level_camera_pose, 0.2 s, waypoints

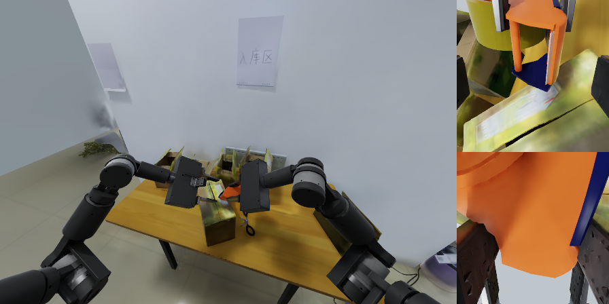R 12 428 397, -61 69 39, -8 43 -90, 41. L -53 419 399, 79 57 22, -6 44 -90, 73. Base. Head 0 32. Camera 679, 0 53 85, 100 0 0
R503607349439569539492543410041 L487605350579557522494544410073 B500500500 E500500

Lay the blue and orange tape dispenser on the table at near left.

R503607349439569539492543410000 L490608350581554524497544410072
